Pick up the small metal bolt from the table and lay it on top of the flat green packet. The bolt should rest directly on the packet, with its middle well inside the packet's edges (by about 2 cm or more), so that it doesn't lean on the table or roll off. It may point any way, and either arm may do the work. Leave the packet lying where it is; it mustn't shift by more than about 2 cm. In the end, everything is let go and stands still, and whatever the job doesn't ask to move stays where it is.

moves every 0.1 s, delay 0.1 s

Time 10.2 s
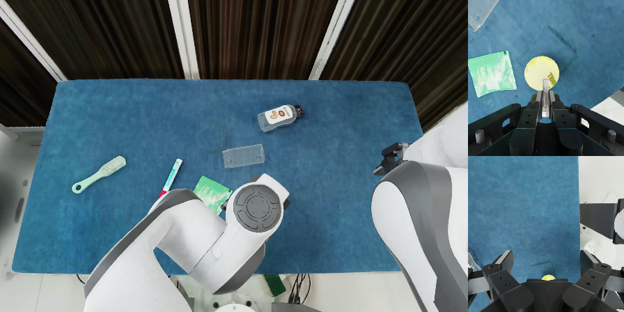C569 R567646286499600499494499400085e559560169 L498691284499600509578507437008e450553208

L449531556
L463543546499501497492
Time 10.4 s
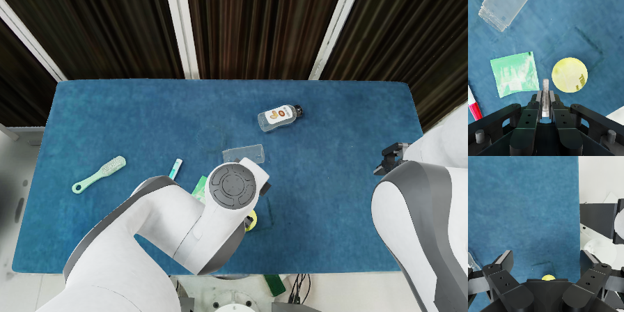C569 R567646286499600499494499400085e559560169 L488693293496599511577510437008e449553213

L476549537498501496492
L491548525497500495492
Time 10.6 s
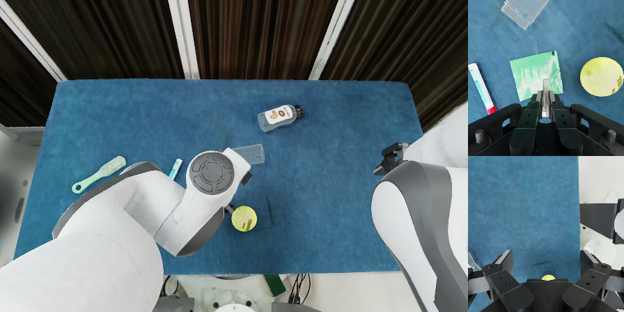C569 R567646286499600499494499400085e559560169 L480700299495599511576511436008e446554224

L502543518497499494492
L508534512498499495492
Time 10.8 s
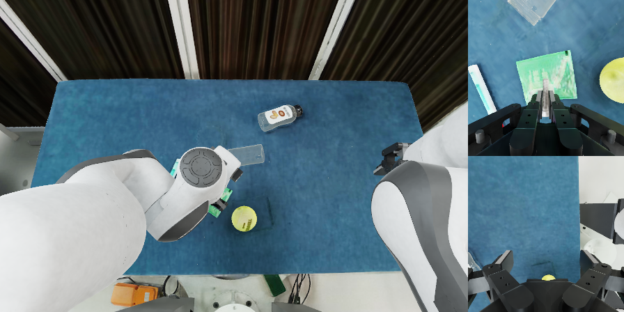C569 R567646286499600499494499400085e559560169 L478707301496599510577509437008e443557236

L510525508499500496492
L511514506501500497492
